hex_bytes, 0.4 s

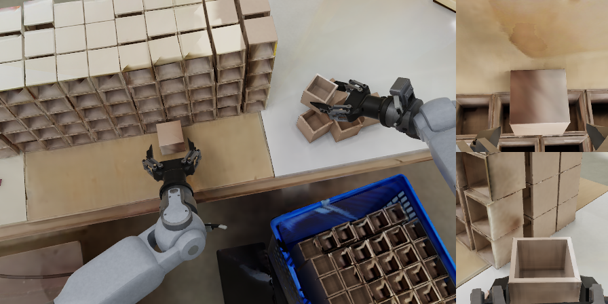R 222 1043 559, -71 50 50, 57 -1 82, 60. L -138 1070 443, -17 50 85, -98 0 -20, 86. Camera 1136, 0 93 37, 100 0 0

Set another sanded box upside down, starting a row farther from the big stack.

9717FE71C80080080081E63F7F25C780080080009F
